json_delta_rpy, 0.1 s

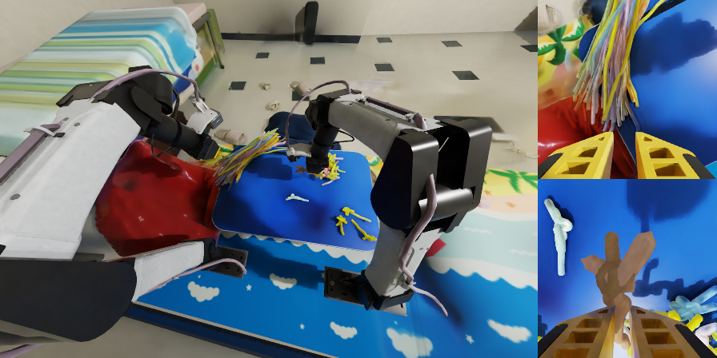R 340 -56 79, -18 10 -98, 98 5 -18, 8. L 297 256 211, 38 -18 -91, -43 -90 0, 15. Camera 48 7 562, 43 15 -89, 17 -98 -8

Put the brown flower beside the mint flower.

{"right": {"position": {"x": -2.7, "y": 10.7, "z": -1.6}, "rotation": {"roll": 0.0, "pitch": -0.1, "yaw": 0.5}, "grip": 0.04}}
